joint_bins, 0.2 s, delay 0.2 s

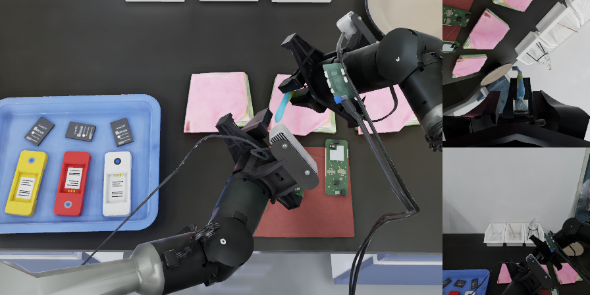R joints 14 97 -81 31 60 39, 365 -108 198, 25 50 -83, 52 65 55, 11. L joints -70 98 -66 84 43 -67, 286 -74 220, 85 -36 -39, 53 63 57, 40. Camera 5 -2 854, 38 1 -93, 0 -100 -1

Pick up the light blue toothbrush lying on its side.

128 128 128 128 128 128 0 131 131 126 130 126 127 121
